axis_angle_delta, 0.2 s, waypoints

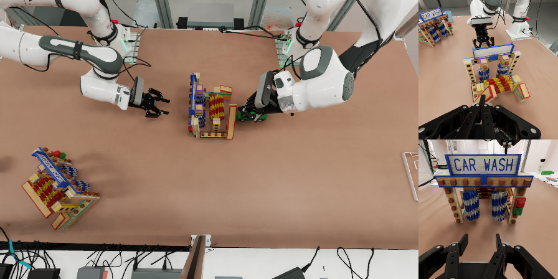R 396 -179 99, 0 87 -50, 100 0 0, 60. L 481 145 252, -19 -67 -72, -96 26 1, 0. Camera 839 24 935, -32 0 -95, -1 100 0

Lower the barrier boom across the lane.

right position: 0.0 0.0 0.0; gripper: 6.0
left position: -0.2 -2.2 -1.9; rotation: -0.91 -0.02 0.41 1.2; gripper: 0.0
